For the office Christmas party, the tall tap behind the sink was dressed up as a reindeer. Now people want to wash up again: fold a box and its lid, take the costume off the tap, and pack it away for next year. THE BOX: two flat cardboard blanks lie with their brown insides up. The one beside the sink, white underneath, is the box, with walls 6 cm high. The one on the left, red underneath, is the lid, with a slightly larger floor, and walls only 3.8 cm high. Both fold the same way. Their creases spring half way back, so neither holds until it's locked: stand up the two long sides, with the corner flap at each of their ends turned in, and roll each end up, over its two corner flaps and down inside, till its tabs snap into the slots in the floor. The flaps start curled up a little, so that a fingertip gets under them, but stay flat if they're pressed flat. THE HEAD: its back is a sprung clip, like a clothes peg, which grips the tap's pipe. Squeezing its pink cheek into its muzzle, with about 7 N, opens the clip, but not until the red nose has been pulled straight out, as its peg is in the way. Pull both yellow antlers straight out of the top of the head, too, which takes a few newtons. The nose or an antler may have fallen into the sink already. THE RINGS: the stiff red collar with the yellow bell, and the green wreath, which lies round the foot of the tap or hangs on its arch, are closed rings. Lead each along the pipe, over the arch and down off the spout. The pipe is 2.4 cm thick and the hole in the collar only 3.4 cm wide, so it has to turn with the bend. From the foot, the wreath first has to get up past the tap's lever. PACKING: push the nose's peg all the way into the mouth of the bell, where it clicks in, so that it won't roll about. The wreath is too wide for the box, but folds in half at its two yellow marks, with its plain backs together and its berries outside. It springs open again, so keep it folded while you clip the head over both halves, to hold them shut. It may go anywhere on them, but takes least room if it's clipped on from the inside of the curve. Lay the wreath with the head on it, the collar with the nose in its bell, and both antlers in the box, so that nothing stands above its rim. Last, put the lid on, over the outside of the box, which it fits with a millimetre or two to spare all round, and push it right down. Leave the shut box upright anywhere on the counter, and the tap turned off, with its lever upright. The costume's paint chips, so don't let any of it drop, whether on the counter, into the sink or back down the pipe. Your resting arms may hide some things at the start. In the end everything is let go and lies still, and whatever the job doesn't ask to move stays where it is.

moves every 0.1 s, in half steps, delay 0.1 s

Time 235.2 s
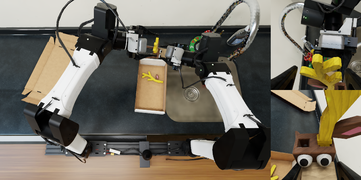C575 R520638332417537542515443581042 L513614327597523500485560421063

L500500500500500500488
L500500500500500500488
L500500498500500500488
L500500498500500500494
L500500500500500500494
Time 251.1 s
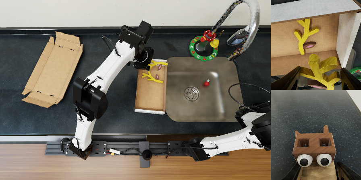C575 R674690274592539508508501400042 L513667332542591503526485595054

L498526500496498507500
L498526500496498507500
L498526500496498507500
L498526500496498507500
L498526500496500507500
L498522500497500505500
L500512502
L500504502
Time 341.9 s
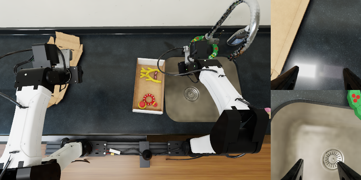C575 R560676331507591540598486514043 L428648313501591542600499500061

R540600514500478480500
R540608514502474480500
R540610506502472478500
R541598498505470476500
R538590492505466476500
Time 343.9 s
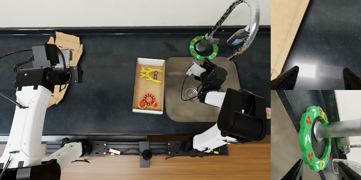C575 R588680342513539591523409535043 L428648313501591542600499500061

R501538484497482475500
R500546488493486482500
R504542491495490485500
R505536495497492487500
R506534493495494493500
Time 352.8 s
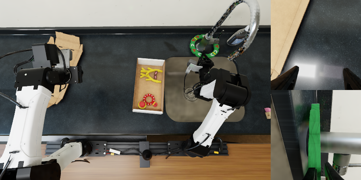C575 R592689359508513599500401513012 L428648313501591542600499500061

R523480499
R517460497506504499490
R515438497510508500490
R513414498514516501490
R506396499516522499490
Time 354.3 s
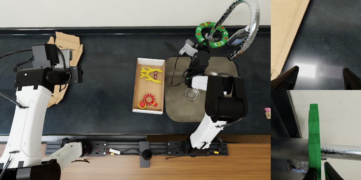C575 R585662364547510588501401510011 L428648313501591542600499500061

R494356489515522497490
R482342490515516499490
R485352493521510498490
R487346491522508501490
R498352489517508508490
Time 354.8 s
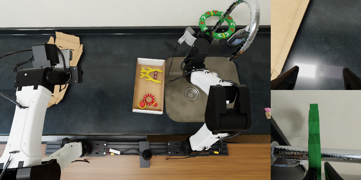C575 R582645365556508583500400510011 L428648313501591542600499500061

R500336488520506512490
R502346488528504512490
R503352486539508518490
R503372486540510523490
R501386486543514527490
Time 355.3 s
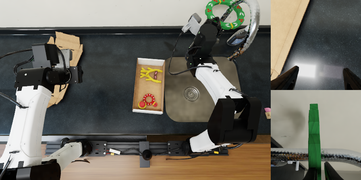C575 R581627366558509581509400505011 L428648313501591542600499500061

R500384482551516531490
R503388476552518533490
R504394472552518535490
R506398469552518537490
R505402466551518539490
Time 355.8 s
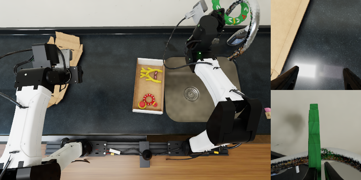C575 R580616366564502576526406480011 L428648313501591542600499500061

R506404462554520538490
R505402458556522536490
R505406456554526534490
R505408454552528533490
R505414454550530533490
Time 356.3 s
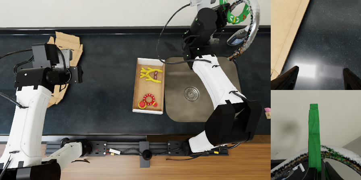C575 R578605362574497567540422452011 L428648313501591542600499500061

R505428454547532532490
R507450465534524523490
R509470475521516515490
R509486486511510506490
R506488491507506504490
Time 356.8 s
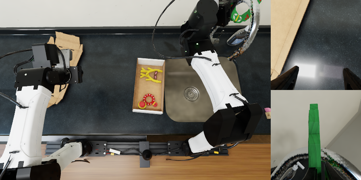C575 R579598358582495557542437435011 L428648313501591542600499500061

R504484493506504501490
R501482494506502501490
R501480494506500501490
R501480494506500501490
R501480494506500501490
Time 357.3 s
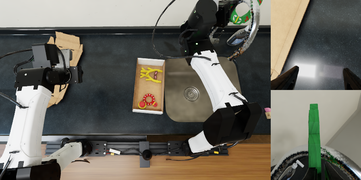C575 R579598357583496555541437434011 L428648313501591542600499500061

R501480494
R501480494
R501480494
R501480494
R501484496
R501488496
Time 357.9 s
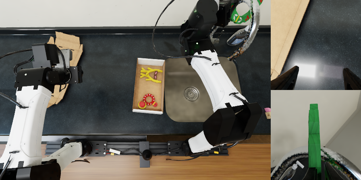C575 R579597357583495555541438433011 L428648313501591542600499500061

R501490496
R501492496
R501492496
R501492496
R501490496
R501492496
R501492496
R501492496
R501492496
R501492496
R499482485513508509490
R499472475523516519490
R499470465534518525490
R500476459543520529490
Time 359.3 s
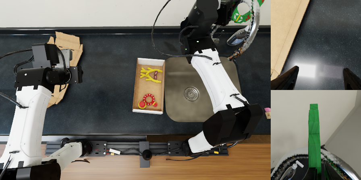C575 R578594356585496552541443428011 L428648313501591542600499500061

R504488452545518530490
R503486445549516529490
R505482438556512528490
R507482428556510528490
R507492424554508527490
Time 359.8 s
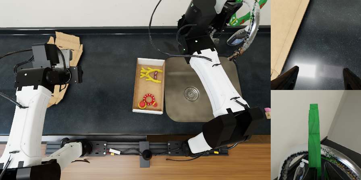C575 R578592349590498543541472413011 L428648313501591542600499500061

R507506428552506525490
R506518432550504525490
R505524434549502522490
R505524434550498523490
R505524434550496523490
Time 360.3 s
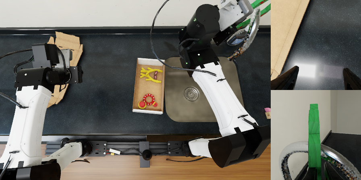C575 R578593337591498541541508409011 L428648313501591542600499500061

R505528438548494524490
R504530440548492524490
R506536442548488524490
R507540444548486526490
R506542452545482528490
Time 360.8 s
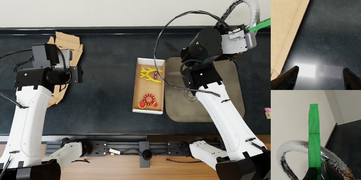C575 R579597324590499543540541418011 L428648313501591542600499500061

R505542458545478530490
R503546466545476532490
R502550470545476532490
R503554476544480534490
R504556480540484533490
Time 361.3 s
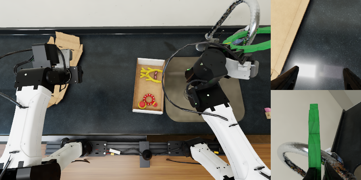C575 R580602315585501552537569438011 L428648313501591542600499500061

R503556484540488535490
R503558484540490535490
R503560486542494533490
R504562489543496531490
R504562491541498531490
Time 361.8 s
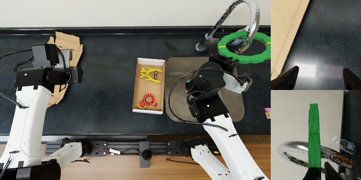C575 R580610312582503558524590462011 L428648313501591542600499500061

R504562489539498528490
R504566491541498529490
R504574491539498526490
R504592493527498520490
R505606497514498513490
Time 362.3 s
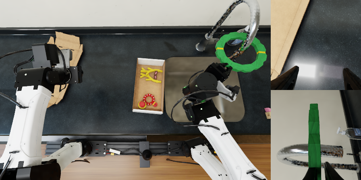C575 R581618310581500558505600493011 L428648313501591542600499500061

R504606501503498507490
R504606499
R503602496
R503600496492498498490
R503576495491498496490
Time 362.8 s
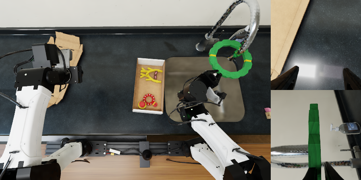C575 R580636311581499558499600504011 L428648313501591542600499500061

R506568493489498496490
R506560491489498496490
R506562491485498495490
R506556491487498495490
R506548491489498496490
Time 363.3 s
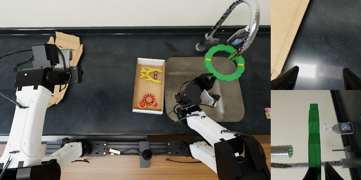C575 R580643311581499558499600504011 L428648313501591542600499500061

R504546491489498496490
R504544489487498495490
R506544489487498495490
R507542487489498496490
R507538487489498496490
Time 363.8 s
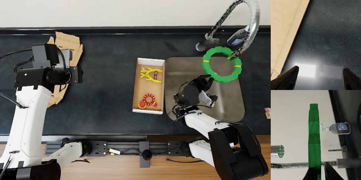C575 R580647311581499558499600504011 L428648313501591542600499500061

R507532487489498496490
R506526489489498496490
R506524489489498496490
R506524489489498496490
R506524489489498496490
R504524489489498496490
R504522489489498496490
R507522487489498496490
R507522487489498496490
R507522487489498496490
R507522487491498496490
R507522487489498496490
R507522487489498496490
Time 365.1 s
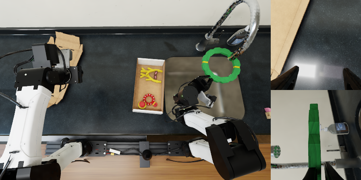C575 R580649311581499558499600504011 L428648313501591542600499500061

R506522489489498496490
R506522489489498496490
R498530502480490488490 L514498511506516499500
R489538516470480479490 L526494524513530497500
R482538527459472471490 L536490532517542495500
R477530532454468464490 L543494527517550495500
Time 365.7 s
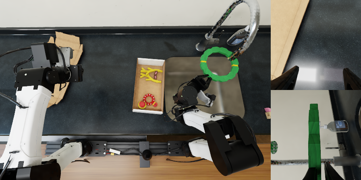C575 R579650313579499562502600500011 L429647316504589546600499494061

R473520533455466462490 L546494526519554496500
R472518535456466458490 L546496524519554498500
R472512535458466457490 L547494522521554498500
R470508537460468455490 L545492519523554499500
R468504536463468454490 L545492517522554501500
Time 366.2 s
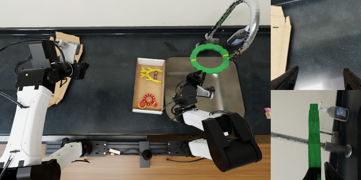C575 R573652320565500576523596481011 L436643323520580557594502465061

R466498538465466454490 L544490515524554501500
R466498536467466452490 L542488515526552501500
R465490534473466454490 L540490512526550501500
R463480531477466452490 L541490510528550504500
R463480529479466451490 L539488508530550504500
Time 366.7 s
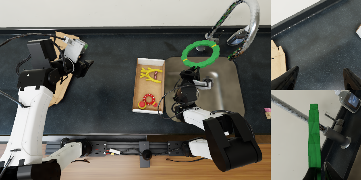C575 R566653327548503588550581470011 L443638327536569563579513440061

R462474527483466452490 L538488506530548504500
R462474525486466450490 L538486504530548504500
R461474523488466451490 L536486501531546506500
R461472521490466449490 L537486499533546507500
R460472518492464447490 L535486497533546507500
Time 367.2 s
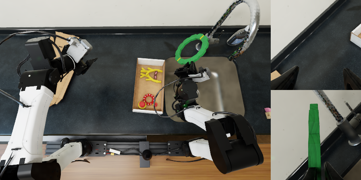C575 R558652332530504595574562474011 L449633330551556565560532426061

R458470514494464448490 L534486495533544507500
R457470512496464448490 L532484494535544507500
R457468512499466447490 L530486492535542507500
R457468510503466447490 L531486490538542506500
R460468506505466448490 L529488488538542506500
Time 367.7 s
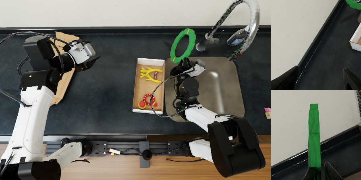C575 R549650336510505599592537489011 L454627331563543564538554425061

R460468504505466448490 L528488483537540508500
R459466502509464447490 L526486483537540508500
R457462499513464448490 L526486481539538508500
R458464495513464448490 L524486481540538506500
R458466494515466448490 L523490478540536506500
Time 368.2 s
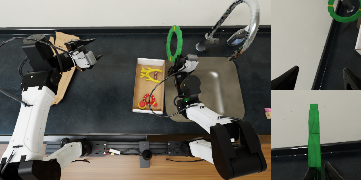C575 R541648337489506599599510510011 L458621329575530559519575437061

R461464492519466449490 L521490478540536506500
R461464490520464451490 L521492476540536506505
R462466488520464451490 L521490476542534506505
R460462484524464452490 L526494475542534506500
R461460482526464452490 L528496475542532506500
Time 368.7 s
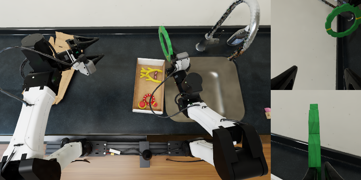C575 R533646336470507595593482531011 L462616327584519550504592460065

R463462480528464453490 L546500483538532506500
R464462478530464453490 L564504489536530505500
R464464474532464453490 L553514490520522504500
R465464472534464456490 L530520492504514501500
R467462471537464457490 L511518496498508500500
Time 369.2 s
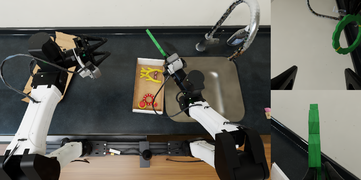C575 R524643333449507586574453548011 L470613325591510541495599486065

R470462469537464459490 L509518496496506499500
R470464465539464459490 L509516496496506499500
R471464463541464461490 L509516496496506499500
R473464462543464462490 L509516496496506499500
R475466460544464464490 L509516496496506499500
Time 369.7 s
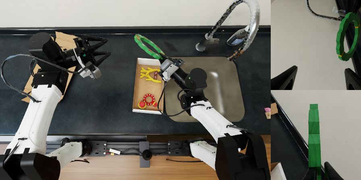C575 R517639329433506574550431551011 L470613325591510541495599486065

R478464459546464465490 L509516496496506499500
R476464456546464467490 L509516496496506499500
R479464455547464469490 L507514495
R481464453551464472490 L503508496
R483468452551464472490 L503502496
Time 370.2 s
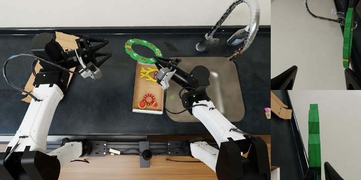C575 R512636323421505561528415544011 L471615325591511539495599485065

R486470450550464474490
R488468449550466476490
R491470453547470481490
R494474458542474484490
R500474469533482488490
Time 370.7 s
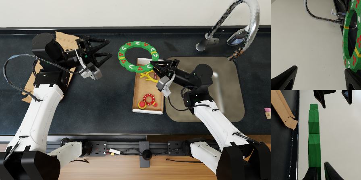C575 R509632316410504544509404526011 L471615325592511538495599485065

R504472478526490493490
R507470485521494496490
R508484489515496497490
R509494494509498498490
R509502496507498497490
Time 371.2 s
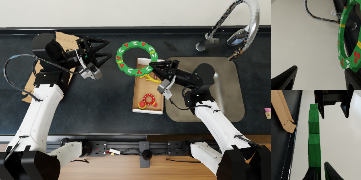C575 R508630314408502539505402517011 L471615325592511538495599485065

R509502496
R509500496
R509500496
R509500496
R509500496
R509500496
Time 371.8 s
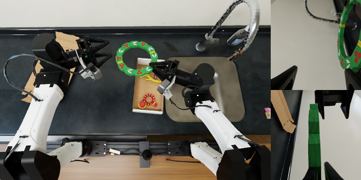C575 R508630313408502539504401517011 L471615325592511538495599484065

R507500495
R503500495
R503500496
R503500496
R503500496
R503500496
R503500496
R503502496
hold
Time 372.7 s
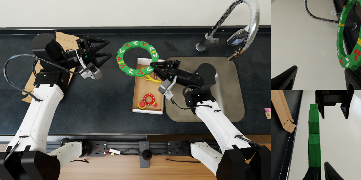C575 R509630313408502539504401515011 L471615325592511538495599484065

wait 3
L520504510
L543508521
L557518530
R500504498 L555528540492494498500
R500504498 L532540535492490500500
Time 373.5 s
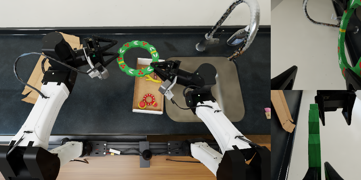C575 R509629313408502539504401514011 L479615326593509534495599488065

R500504498 L511554527492490500500
R500504498 L497566514492490500500
L497574504490492500500
L502578488487494502500
R498494502 L509576475485496501500
